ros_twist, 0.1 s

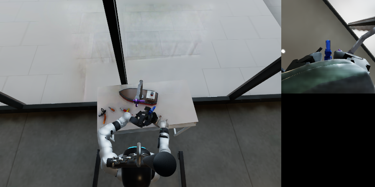R 305 -95 214, 9 -11 99, 72 70 2, 23, tips -29 70 131, -24 95 129, -57 44 58. L 287 -76 226, 62 -79 3, -79 -62 0, 16, tips 22 67 120, 22 86 124, 50 34 46. Camera 26 -8 1100, 42 -2 -91, -2 -100 1

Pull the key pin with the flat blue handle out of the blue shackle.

right_twist: {linear: {x: 0.000, y: -0.005, z: 0.032}, angular: {x: 0.02, y: -0.02, z: -0.04}}
right_gripper: {position: 0.029}
right_thumb: {thumb_x: 0.000, thumb_y: 0.000, thumb_z: 0.000}
right_index: {index_x: 0.000, index_y: 0.000, index_z: 0.000}
right_middle: {middle_x: 0.000, middle_y: 0.000, middle_z: 0.000}
left_twist: {linear: {x: 0.000, y: 0.000, z: 0.000}, angular: {x: 0.00, y: 0.00, z: 0.00}}
left_gripper: {position: 0.000}
left_thumb: {thumb_x: 0.000, thumb_y: 0.000, thumb_z: 0.000}
left_index: {index_x: 0.000, index_y: 0.000, index_z: 0.000}
left_middle: {middle_x: 0.000, middle_y: 0.000, middle_z: 0.000}
